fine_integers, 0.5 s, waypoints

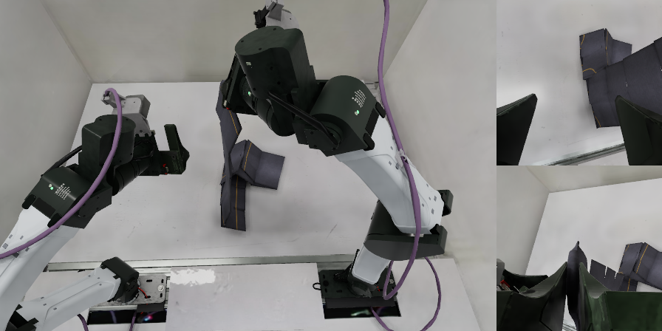R 279 19 478, 87 37 -33, 21 -88 -43, 12. L 249 168 309, 82 -27 -51, -16 -96 25, 86. Camera -107 2 856, 50 -3 -87, -3 -100 1
27895,1910,47770,-22267,793,-14313,1157,24866,16792,30877,24988,-378,13539,8618

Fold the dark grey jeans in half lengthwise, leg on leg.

28498,1522,51233,-20829,1912,-14924,0,24872,16791,30894,24982,-377,13546,8617
